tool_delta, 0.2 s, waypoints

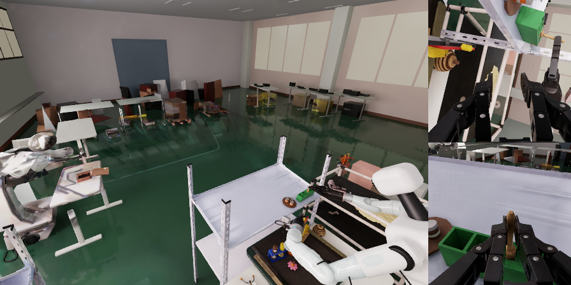R 772 1023 1360, -79 10 61, 61 -6 79, 8. L 621 1084 1106, 49 35 80, 9 -93 35, 33. Camera 1421, 0 42 91, 100 0 0

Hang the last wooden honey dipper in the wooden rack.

R535500489499500500492 L499574513490491431501
